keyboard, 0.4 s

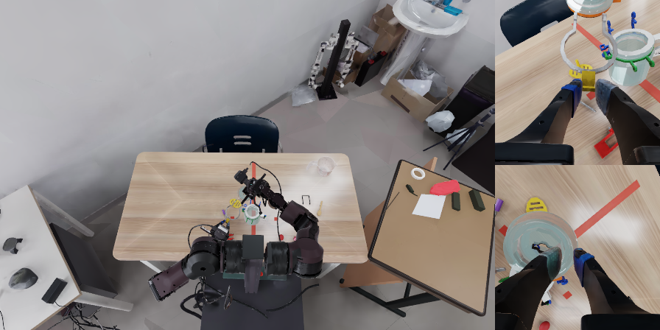R 10 1156 565, -22 88 43, 62 -21 75, 11. L -92 1195 417, 39 27 88, 85 26 -46, 13. Camera 1337, 0 86 51, 100 0 0

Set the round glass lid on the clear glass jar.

R> x11 L> d5 r2 w8 x13
